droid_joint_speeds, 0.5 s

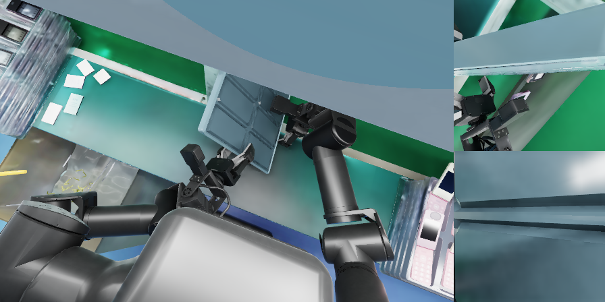R joints -33 -9 37 -60 40 19 74, 492 -63 -6, -1 35 -94, 100 5 0, 107. L joints 8 37 -61 -124 51 -24 51, 333 46 153, 91 -21 -36, 7 -77 63, 69. Camera 162 23 850, 20 8 -98, 36 -93 0

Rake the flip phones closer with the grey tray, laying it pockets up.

[0.00, 0.00, 0.00, 0.00, 0.00, 0.00, 0.00, 0.00, 0.01, -0.05, 0.01, 0.04, -0.02, -0.02, 0.02, 0.34]
